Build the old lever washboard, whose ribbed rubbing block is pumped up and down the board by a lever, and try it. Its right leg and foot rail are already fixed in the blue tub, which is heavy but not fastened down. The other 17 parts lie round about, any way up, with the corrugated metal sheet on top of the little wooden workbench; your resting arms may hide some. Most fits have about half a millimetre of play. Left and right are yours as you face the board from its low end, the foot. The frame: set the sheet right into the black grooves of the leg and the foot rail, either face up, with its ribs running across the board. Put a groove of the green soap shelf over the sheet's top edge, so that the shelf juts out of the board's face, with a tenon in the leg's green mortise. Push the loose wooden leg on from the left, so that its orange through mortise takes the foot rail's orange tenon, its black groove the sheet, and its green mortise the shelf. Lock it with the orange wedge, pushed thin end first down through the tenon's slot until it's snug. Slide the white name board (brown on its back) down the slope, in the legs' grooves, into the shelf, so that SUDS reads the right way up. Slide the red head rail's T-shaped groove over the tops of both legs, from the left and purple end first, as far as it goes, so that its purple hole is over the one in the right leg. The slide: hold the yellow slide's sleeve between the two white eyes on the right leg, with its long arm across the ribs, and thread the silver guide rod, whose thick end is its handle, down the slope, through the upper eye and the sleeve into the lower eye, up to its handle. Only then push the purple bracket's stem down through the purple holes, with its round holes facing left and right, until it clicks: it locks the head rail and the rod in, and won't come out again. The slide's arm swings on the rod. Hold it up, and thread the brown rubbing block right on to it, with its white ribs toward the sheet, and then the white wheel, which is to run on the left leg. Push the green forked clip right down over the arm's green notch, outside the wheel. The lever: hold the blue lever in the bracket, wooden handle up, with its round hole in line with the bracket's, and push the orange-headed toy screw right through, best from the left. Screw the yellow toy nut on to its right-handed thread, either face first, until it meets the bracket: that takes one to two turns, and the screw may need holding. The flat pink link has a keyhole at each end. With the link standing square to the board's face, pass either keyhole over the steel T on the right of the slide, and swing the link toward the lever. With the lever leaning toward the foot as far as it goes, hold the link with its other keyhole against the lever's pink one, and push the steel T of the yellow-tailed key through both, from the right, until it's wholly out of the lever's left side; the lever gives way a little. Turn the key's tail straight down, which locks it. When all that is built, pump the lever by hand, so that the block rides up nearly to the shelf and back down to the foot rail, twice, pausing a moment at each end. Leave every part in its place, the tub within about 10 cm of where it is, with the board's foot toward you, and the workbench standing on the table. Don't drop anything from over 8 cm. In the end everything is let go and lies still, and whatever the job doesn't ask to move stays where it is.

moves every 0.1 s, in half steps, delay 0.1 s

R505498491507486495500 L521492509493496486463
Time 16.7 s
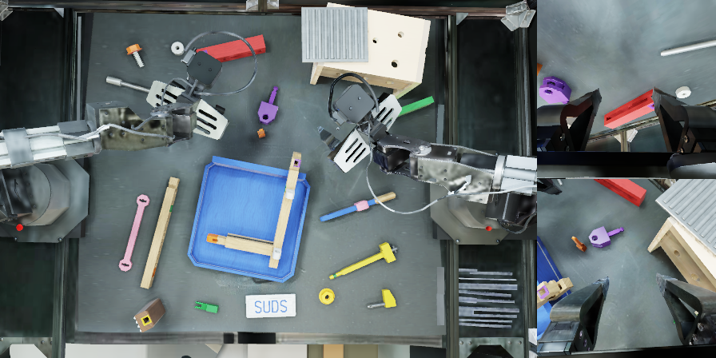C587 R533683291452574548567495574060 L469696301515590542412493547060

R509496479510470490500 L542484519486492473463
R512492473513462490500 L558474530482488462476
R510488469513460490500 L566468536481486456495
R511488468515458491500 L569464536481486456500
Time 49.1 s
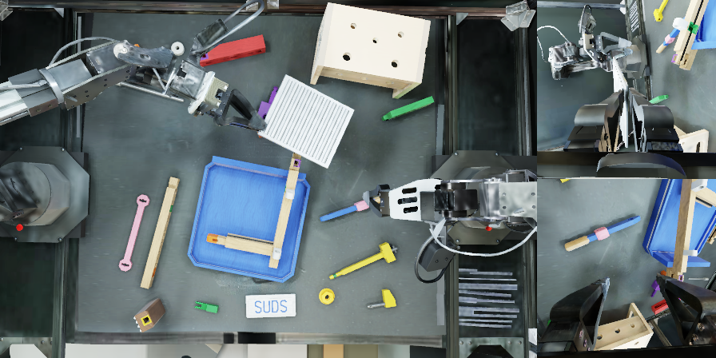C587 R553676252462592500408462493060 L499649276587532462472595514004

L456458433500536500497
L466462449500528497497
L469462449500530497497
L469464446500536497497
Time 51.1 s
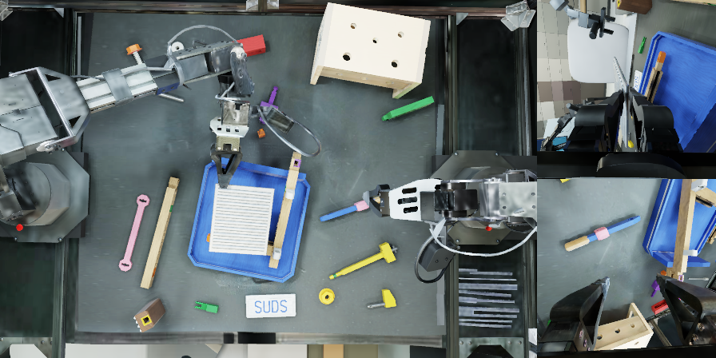C587 R553676252462592500408462493060 L482674255491537408491592538004

L514508511499512494497
L514502509499510494497
L513500506498508496497
L512498504499508494497
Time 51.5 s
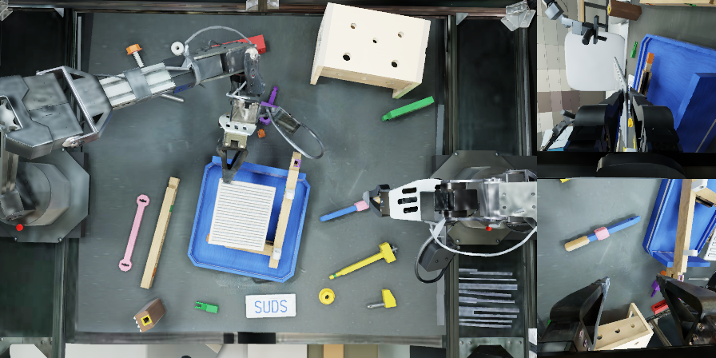C587 R553676252462592500408462493060 L483678258485537408493592539004

L510496503499508494497
L512496504498508493497
L512494502498506493497
L510490500498504493497
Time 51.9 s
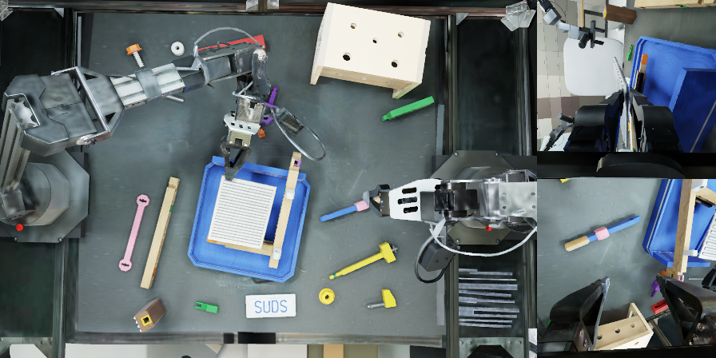C587 R553676252462592500408462493060 L484680259481537409494592539004

L510484498498502493497
L508482499499500494497
L507480498499500494497
L510480498498500493497
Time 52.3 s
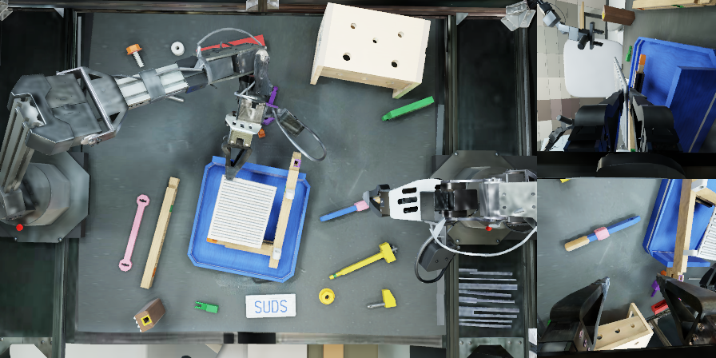C587 R553676252462592500408462493060 L484681259481537409494592539004

L510480498498500493497
L507482498
L504488498
L503490497
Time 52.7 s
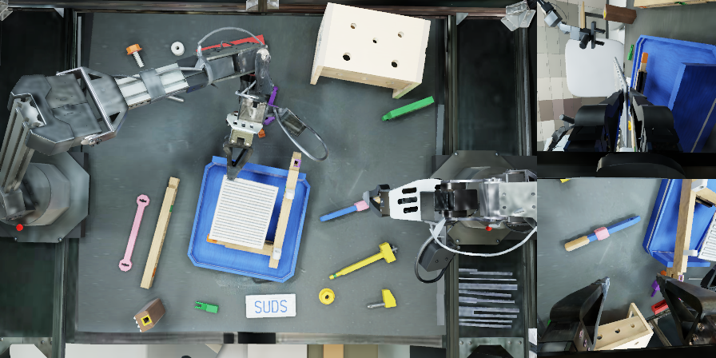C587 R553676252462592500408462493060 L484680259481536409496593538004

L501490498
L500492500
L500494500
L502494501
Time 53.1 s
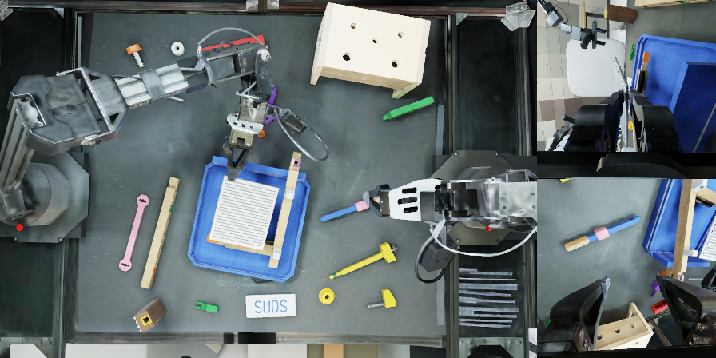C587 R553676252462592500408462493060 L485679258481536409496593537004

L502496501
hold
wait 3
L502504501511500499497
L502508501521500499497
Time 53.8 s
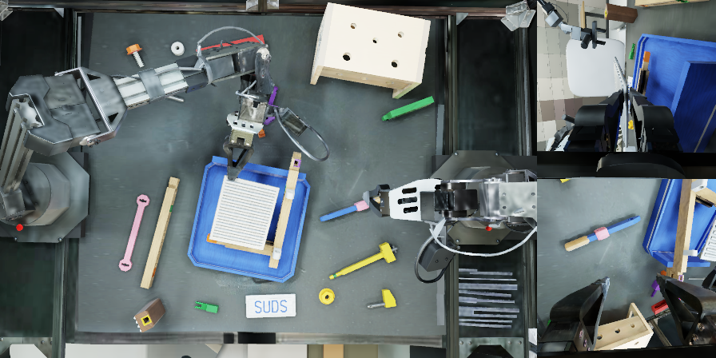C587 R553676252462592500408462493060 L485679259482538409497592539004

L503514500528500500497
L503518500530500501497
L503524500520500501497
L503528503510500503497
